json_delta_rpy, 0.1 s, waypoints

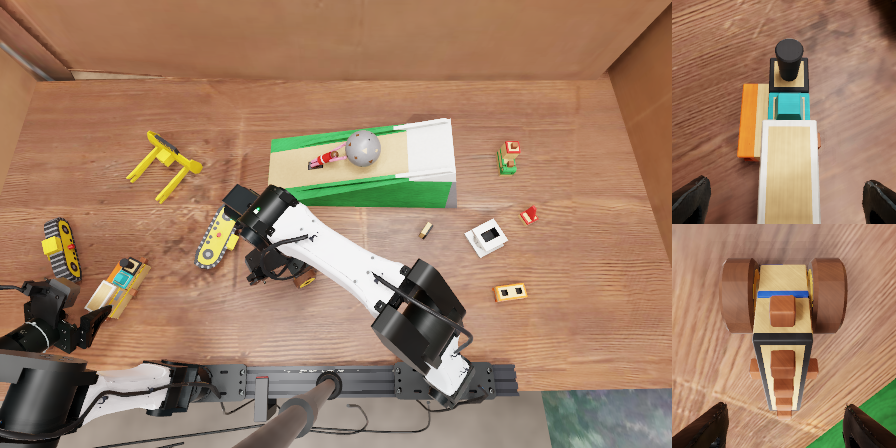R 248 27 113, 10 -14 -99, 85 52 1, 51. L 154 451 97, 63 -31 -71, -45 -89 -1, 72. Camera 53 -33 850, 33 0 -95, -1 -100 0

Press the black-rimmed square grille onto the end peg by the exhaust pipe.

{"right": {"rotation": {"roll": 0.4, "pitch": -0.1, "yaw": 0.0}, "grip": 0.59}, "left": {"position": {"x": 11.9, "y": -6.1, "z": -8.0}, "rotation": {"roll": 0.0, "pitch": -0.1, "yaw": 0.3}, "grip": 0.81}}
